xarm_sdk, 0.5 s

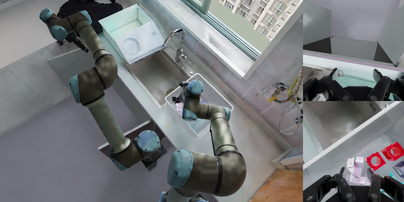R 326 309 804, 4 22 -98, 84 -54 -9, 60. L 36 976 898, 33 -18 -93, -5 98 -20, 88. Camera -132 8 1928, 26 34 -91, 80 -60 0
right.set_servo_cartesian([325.6, 309.3, 803.8, -174.8, -11.8, 56.0])
right.set_gripper_position(584)
left.set_servo_cartesian([36.3, 976.1, 898.0, -167.6, 18.2, -173.1])
left.set_gripper_position(850)

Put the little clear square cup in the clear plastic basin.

right.set_servo_cartesian([409.0, 133.7, 885.3, -179.8, -12.9, 51.9])
right.set_gripper_position(580)
left.set_servo_cartesian([36.3, 976.1, 898.2, -167.6, 18.2, -173.0])
